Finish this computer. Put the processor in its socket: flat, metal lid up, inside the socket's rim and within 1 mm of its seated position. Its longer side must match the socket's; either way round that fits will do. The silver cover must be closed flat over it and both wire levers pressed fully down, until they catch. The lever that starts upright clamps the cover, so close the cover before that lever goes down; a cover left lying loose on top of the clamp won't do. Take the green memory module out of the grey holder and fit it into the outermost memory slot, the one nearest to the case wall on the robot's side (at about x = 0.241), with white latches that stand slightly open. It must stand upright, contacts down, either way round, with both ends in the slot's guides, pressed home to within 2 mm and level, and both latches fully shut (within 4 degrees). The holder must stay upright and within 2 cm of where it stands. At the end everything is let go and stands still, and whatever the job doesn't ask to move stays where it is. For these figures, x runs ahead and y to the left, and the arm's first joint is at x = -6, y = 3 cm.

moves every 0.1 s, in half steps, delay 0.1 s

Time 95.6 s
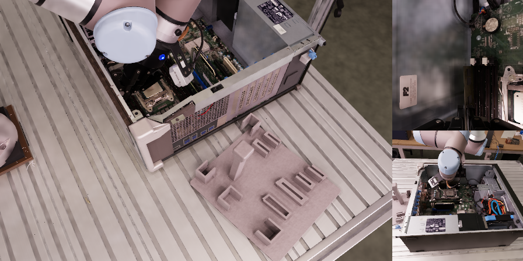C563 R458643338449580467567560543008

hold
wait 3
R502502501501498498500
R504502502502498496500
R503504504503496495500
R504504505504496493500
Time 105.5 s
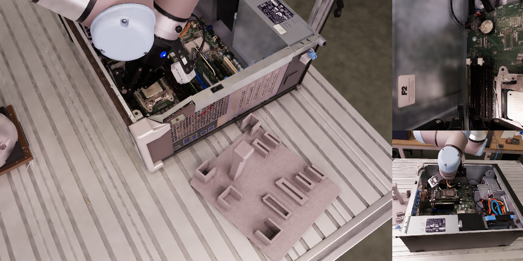C563 R459642339451581469569558544008

R496502498
hold
hold
hold
hold
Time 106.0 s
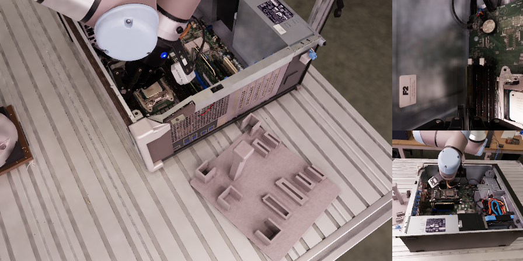C563 R459642338450580468568559543008

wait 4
R496498498
R495498497
R493498496
R492498494
R494498495
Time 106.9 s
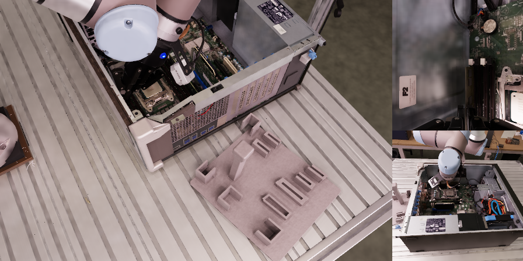C563 R458642338450580468568560543008

R496500495
R496500498
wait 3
R500504500
R502510501
R502512501
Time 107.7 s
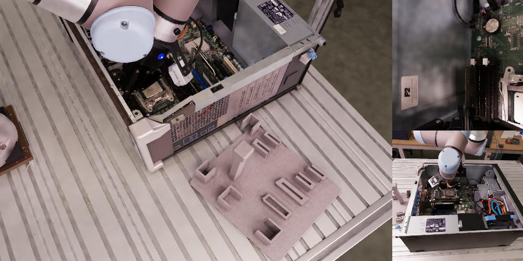C563 R458643338450580468568560543008

R502512501
R502510501
R500508500
R500508500
R499508502
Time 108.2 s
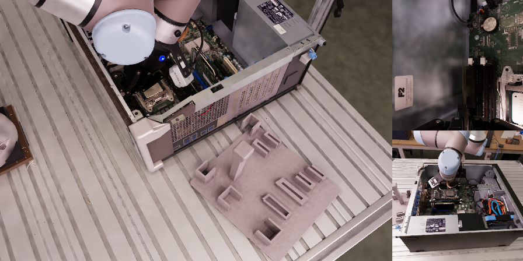C563 R458644338450581468568559543008

R499508502
R499506502
R499506502
R499506502
R500506500
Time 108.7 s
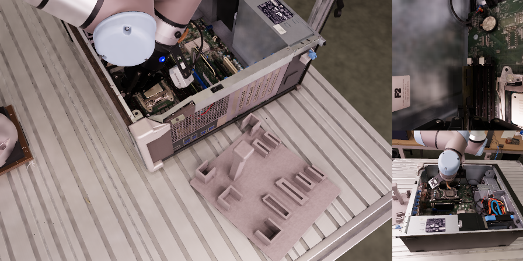C563 R458645338450580468568559543008

R502508501
R502508501
R502506501
R502506501
R500500500
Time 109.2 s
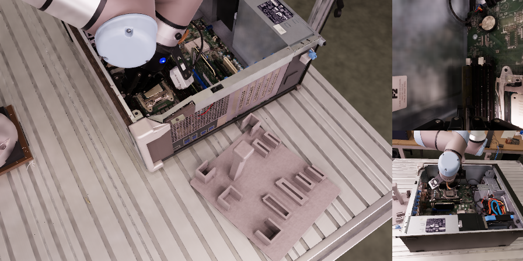C563 R458645338450580468568560543008

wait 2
R498496499
R498494499
R498492499
R498492499
R502486501
R504482500
R509472505
R514464507
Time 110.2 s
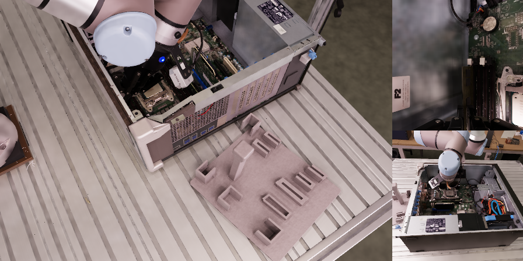C563 R458644338450580468568560543008

R521456511
R527452517
R522460514
R517472511
R511482506
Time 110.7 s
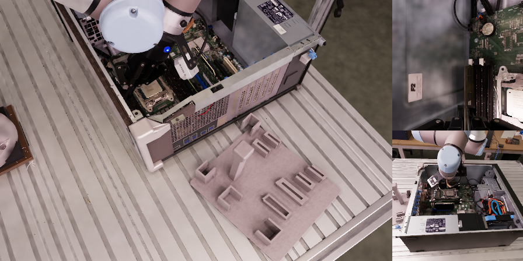C563 R461639339450580468568560543008

R507488504
R504492502
R504494502
R502496501
hold
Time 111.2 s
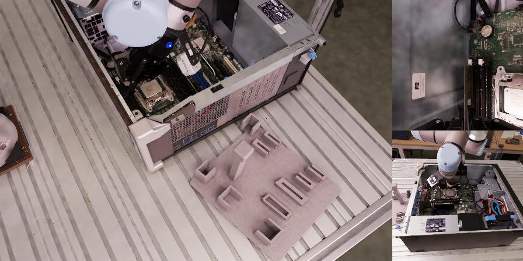C563 R462637340450580468568560543008

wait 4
R495510497
R491518495
R486528493
R482532491499500502500
R481532488
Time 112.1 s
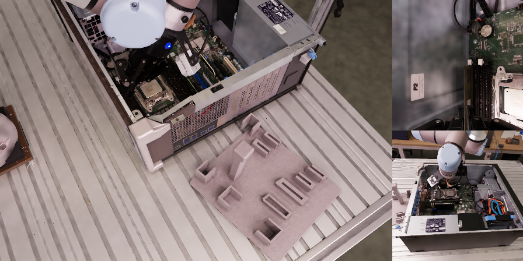C563 R461638340450581468568559543008

R481530488
R483526489
R483522489
R487516491
R492510494
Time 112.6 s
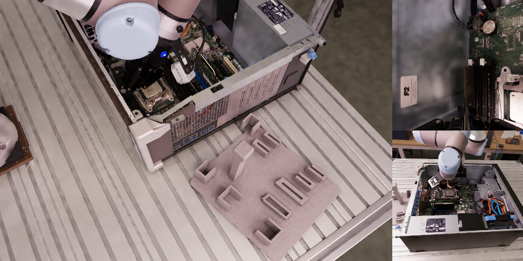C563 R458642338450580468568560543008

R494506495
R497504496
R497502496
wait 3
R500504500
R502508501
R502508501
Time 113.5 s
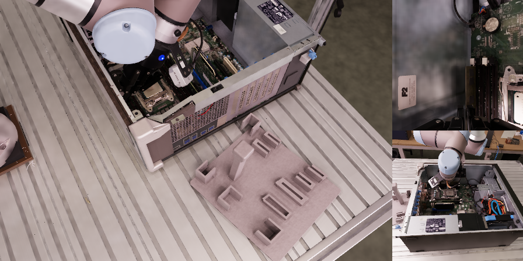C563 R458643338449580468567560543008

R501508503
R501508503
R501506503
R501506503
R501506503
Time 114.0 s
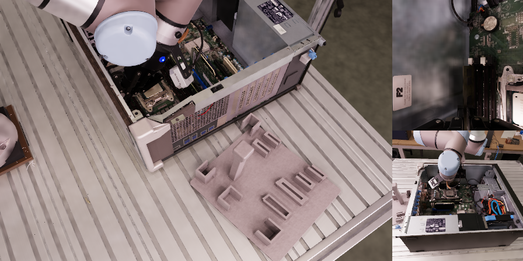C563 R458644338449580468567560543008

R501506503
R499506502
R499506502
R499506502
R499506502
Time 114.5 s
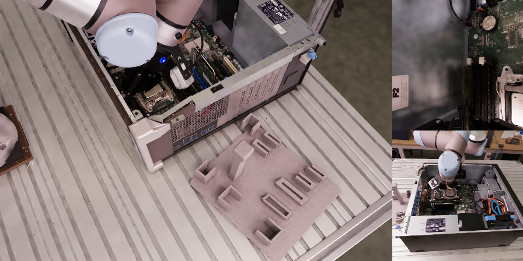C563 R458645338450580468567560543008

R501506503
R501506503
R501506503
R501506503
R501508503
R501508503
R500500500
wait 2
R500496500
R499494502
R499492502
R499492502
R501486503
R503482504
R510474507
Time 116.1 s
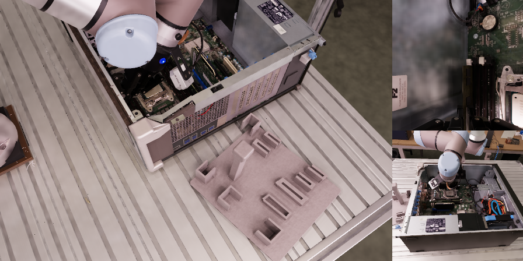C563 R458645338449580467567560543008

R515466510
R521458516
R528452519
R523460517
R518470514
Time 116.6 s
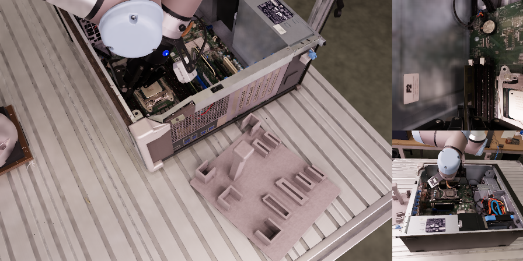C563 R460640339449580467567560543008

R511482510
R506490505
R504494505
R503496504
R501496503
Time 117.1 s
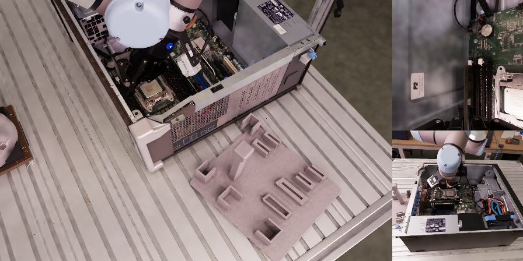C563 R462638340449580467567560543008

hold
hold
hold
hold
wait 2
R512494504503500495540
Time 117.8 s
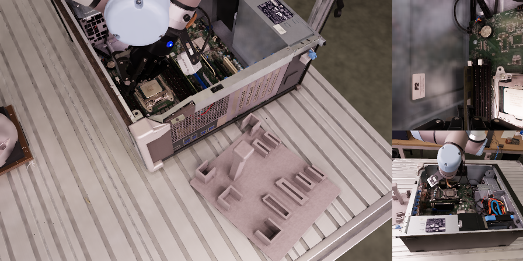C563 R462637340449580468568560543008

R525486508507500490540
R551460515515500476540
R575438521522500466540
R588414521526500459527
R594398520528500456512
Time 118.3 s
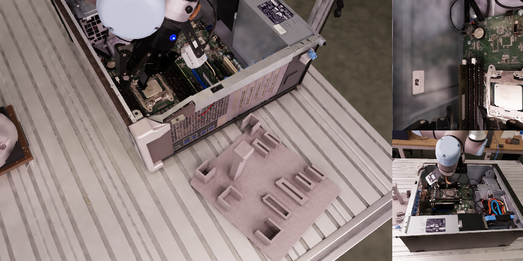C563 R467633342456585472572552546043

R585400515525498461500
R574406509521498464500
R557426507517498473500
R543442504513500480500
R529462501509500487500
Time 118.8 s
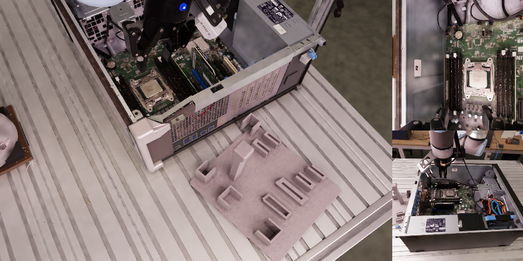C563 R478620344474595483580531551050

R518476500505500491500
R512488499
R507494499
R504496500
hold
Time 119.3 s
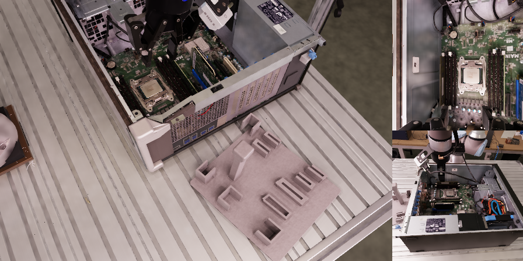C563 R481616344478596485581526552050

hold
hold
hold
hold
hold
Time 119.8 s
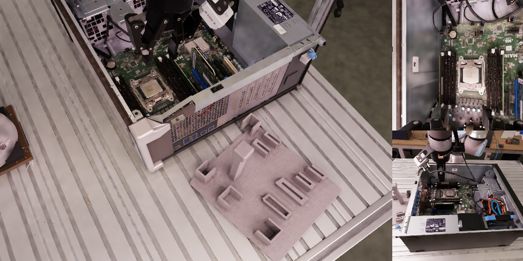C563 R481616344479597485581526552050

hold
hold
hold
hold
hold
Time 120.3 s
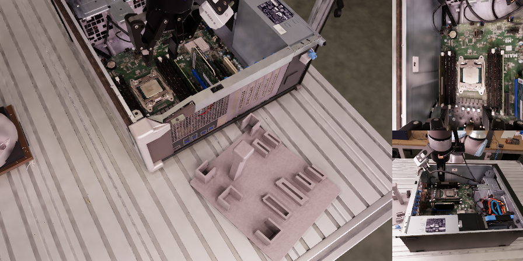C563 R481616344479597485581526552050

hold
hold
hold
hold
hold
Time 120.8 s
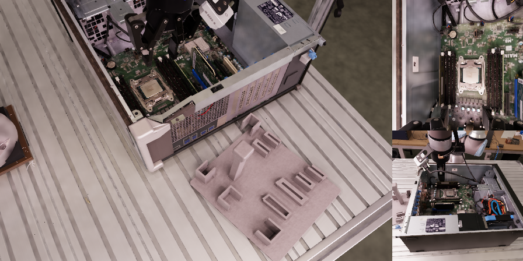C563 R481616344479597485581526552050

done
